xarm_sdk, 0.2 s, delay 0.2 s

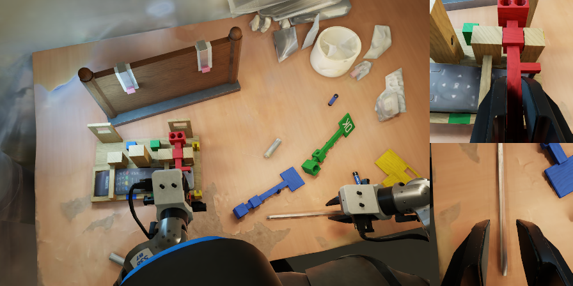R 81 -269 32, 21 60 -77, 94 -35 -1, 22. L 262 -10 55, 76 -31 -57, -34 -94 6, 12. Camera 90 -14 687, 32 -14 -94, -40 -92 0
right.set_servo_cartesian([81.1, -268.9, 31.8, -179.4, -39.3, 69.3])
right.set_gripper_position(233)
left.set_servo_cartesian([262.2, -10.0, 54.7, 174.1, -54.7, -15.0])
left.set_gripper_position(122)

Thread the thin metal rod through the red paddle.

right.set_servo_cartesian([81.3, -268.8, 31.8, -179.3, -39.3, 69.3])
right.set_gripper_position(245)
left.set_servo_cartesian([262.4, -10.6, 48.1, 178.2, -55.0, -18.4])
left.set_gripper_position(0)
